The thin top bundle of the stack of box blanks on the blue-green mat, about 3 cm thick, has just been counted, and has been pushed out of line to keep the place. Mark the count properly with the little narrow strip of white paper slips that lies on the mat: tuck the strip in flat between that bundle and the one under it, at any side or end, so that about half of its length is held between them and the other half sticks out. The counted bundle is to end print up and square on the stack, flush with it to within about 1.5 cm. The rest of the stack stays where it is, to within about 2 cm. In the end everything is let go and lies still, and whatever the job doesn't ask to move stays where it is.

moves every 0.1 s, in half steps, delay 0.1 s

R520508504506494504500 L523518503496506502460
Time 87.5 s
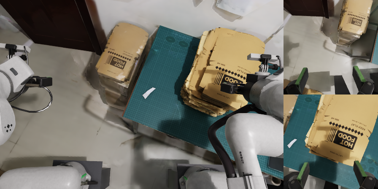C572 R590675315499588547600503497091e573630166 L412673321501588547600502494091e422629172

R538514507512488508500 L547538507493512503460
R555522510518480510500 L569554511491516504460
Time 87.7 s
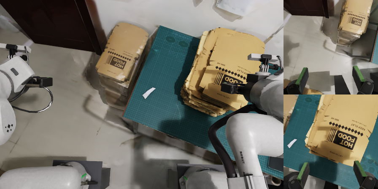C572 R592676316497587549600504498091e574630166 L413675321500589546600503492072e422629172

R543518507515484509500 L560542512494514501471
R543518507517482508500 L567544516494514501488
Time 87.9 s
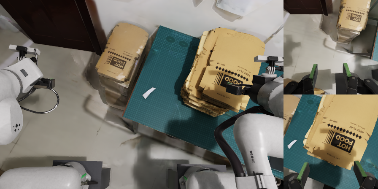C572 R597678316492585552600507503091e576630166 L418679321501590543599505488050e421628173

R540518510519482507500 L569544517493514499494
R548518513521478508500 L581552518493516499500
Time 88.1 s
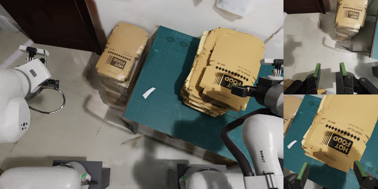C572 R600679317489583554599509507091e578631165 L422682322501591541599506484044e420626175

R534514511517482508500 L564540515495512498500
R535516510517482508500 L567544516493512499500
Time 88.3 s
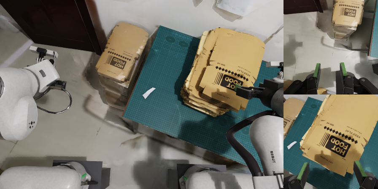C572 R605681317482579558598512513091e581632165 L428687322502592538598506479044e418623178

R539516513519480507500 L569546517493512499500
R549520515521478508500 L580552516491514500500
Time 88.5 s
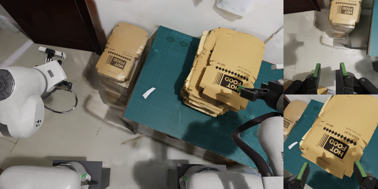C572 R607682317479577560598513516091e584633165 L430689323503593537597507476044e417622180

R537514514516484506500 L564542515493510499500
R541514517516482506500 L568544515493512499500
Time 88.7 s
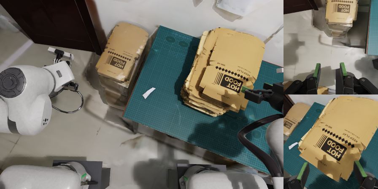C572 R611684318474573563596516522091e588634164 L436693323503594535596507472044e417619183

R548510518518482505500 L571546516493512499500
R559512519520478506500 L581552518491516500500
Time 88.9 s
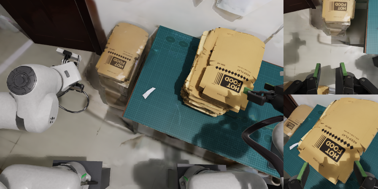C572 R614686318469569565595517528091e593636164 L441697324503595532594508468044e416616188

R549508517515484504500 L566540514493512499500
R550508519513484505500 L568542515493512499500
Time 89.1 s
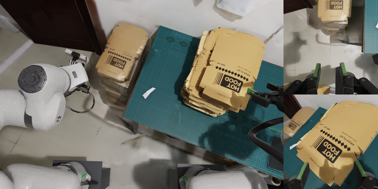C572 R617687319465566567593518532091e596637165 L444701324503595531593508465044e416614190

R550510519515482504500 L572542518491512500500
R559514519518478505500 L583546519491514500500
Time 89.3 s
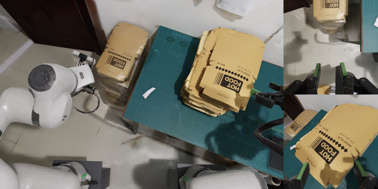C572 R621688320461562568591518536091e602639166 L449705325503596528592508461044e417611196

R546512514513482505500 L568534520493510499500
R544512515514482507500 L572538522490510498500
